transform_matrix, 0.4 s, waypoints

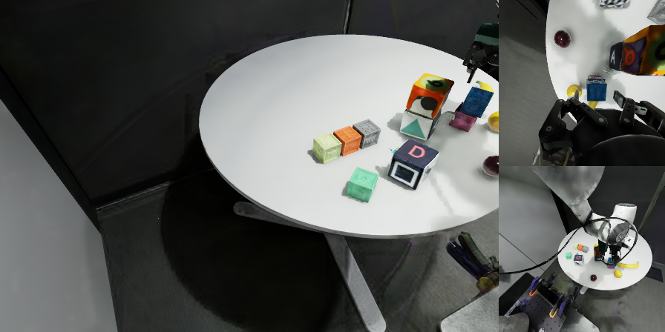R 564 -277 140, -3 0 -100, 92 39 -3, 83. Camera 149 559 649, 65 -25 -72, -43 -90 -7
matrix: -0.388 0.921 -0.031 0.564 0.922 0.388 0.001 -0.277 0.012 -0.028 -1.000 0.140; gripper: 0.083

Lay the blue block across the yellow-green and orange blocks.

matrix: -0.415 0.910 -0.007 0.575 0.910 0.415 0.000 -0.286 0.003 -0.006 -1.000 0.132; gripper: 0.082
